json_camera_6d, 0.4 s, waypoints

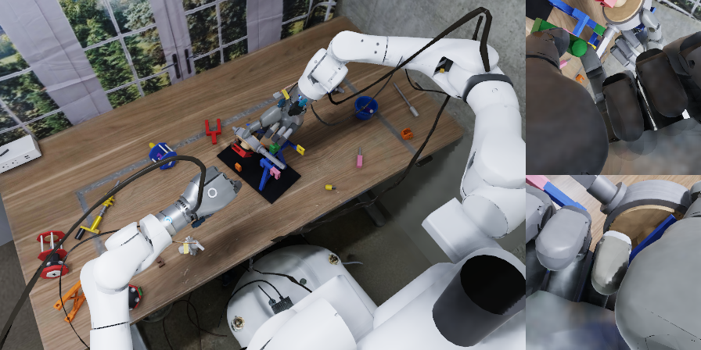R -27 -90 1047, -64 77 -2, -24 -22 -94, 77, tips -69 -111 238, -70 -206 237, -24 -130 145, -1 -129 144, 15 -132 138. L -88 38 931, 1 -13 99, 57 -81 -11, 12, tips -51 158 218, -52 178 219, -26 152 124, -7 162 127, 13 158 114. Camera 1093, 0 -50 -87
{"right": {"position": [-0.027, -0.090, 1.047], "rotation": [0.733, 0.595, -0.328, -0.240, -0.224, -0.944], "gripper": 0.077, "thumb": [-0.069, -0.111, 0.238], "index": [-0.070, -0.206, 0.237], "middle": [-0.024, -0.130, 0.145], "ring": [-0.001, -0.129, 0.144], "little": [0.015, -0.132, 0.138]}, "left": {"position": [-0.088, 0.038, 0.931], "rotation": [-0.820, -0.570, -0.061, 0.573, -0.812, -0.111], "gripper": 0.012, "thumb": [-0.051, 0.158, 0.218], "index": [-0.052, 0.178, 0.219], "middle": [-0.026, 0.152, 0.124], "ring": [-0.007, 0.162, 0.127], "little": [0.013, 0.158, 0.114]}}

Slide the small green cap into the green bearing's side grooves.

{"right": {"position": [-0.022, -0.093, 1.052], "rotation": [0.733, 0.594, -0.332, -0.245, -0.224, -0.943], "gripper": 0.036, "thumb": [-0.069, -0.111, 0.238], "index": [-0.070, -0.206, 0.237], "middle": [-0.024, -0.130, 0.145], "ring": [-0.001, -0.129, 0.144], "little": [0.015, -0.132, 0.138]}, "left": {"position": [-0.088, 0.038, 0.931], "rotation": [-0.819, -0.570, -0.062, 0.573, -0.812, -0.108], "gripper": 0.000, "thumb": [-0.051, 0.158, 0.218], "index": [-0.052, 0.178, 0.219], "middle": [-0.026, 0.152, 0.124], "ring": [-0.007, 0.162, 0.127], "little": [0.013, 0.158, 0.114]}}
